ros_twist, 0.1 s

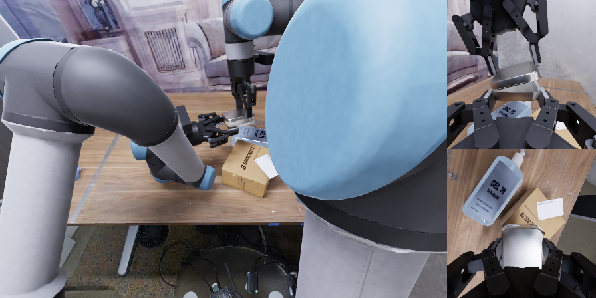R 555 -46 234, -24 -9 -97, -91 -33 26, 59. L 535 -5 195, 33 -94 -1, -94 -33 0, 60. Camera 23 14 633, 68 1 -73, -1 -100 -2

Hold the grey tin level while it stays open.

right_twist: {linear: {x: 0.021, y: 0.009, z: 0.014}, angular: {x: -0.26, y: 0.69, z: -0.01}}
right_gripper: {position: 0.020}
left_twist: {linear: {x: 0.000, y: 0.000, z: 0.000}, angular: {x: 0.00, y: 0.00, z: 0.00}}
left_gripper: {position: 0.020}
